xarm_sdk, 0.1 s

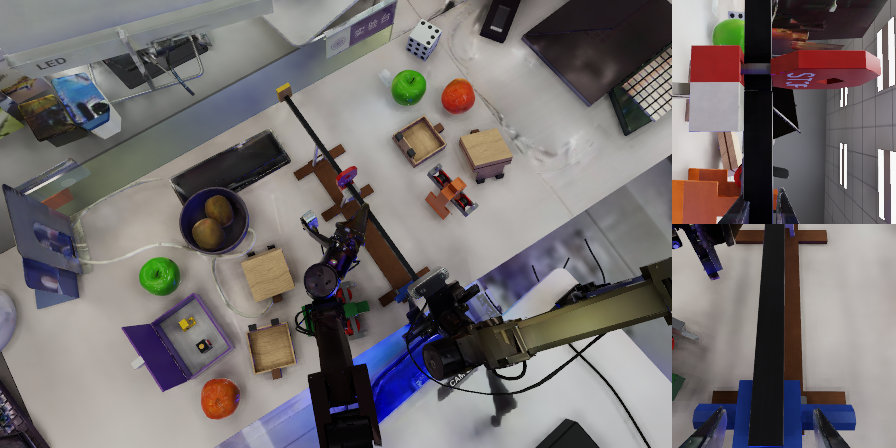R 240 -35 101, 73 -6 -68, -9 -100 0, 43. L 432 -54 125, 39 -92 -2, 3 -1 100, 14. Camera 277 158 1062, 17 -16 -97, -63 -77 1
right.set_servo_cartesian([239.6, -34.9, 100.8, -179.8, -47.1, -5.3])
right.set_gripper_position(433)
left.set_servo_cartesian([432.3, -54.0, 124.9, 91.1, 1.6, 23.0])
left.set_gripper_position(142)

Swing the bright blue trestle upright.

right.set_servo_cartesian([245.2, -37.1, 114.5, -179.7, -50.9, -6.3])
right.set_gripper_position(448)
left.set_servo_cartesian([431.8, -53.5, 121.9, 91.6, 1.8, 23.0])
left.set_gripper_position(271)
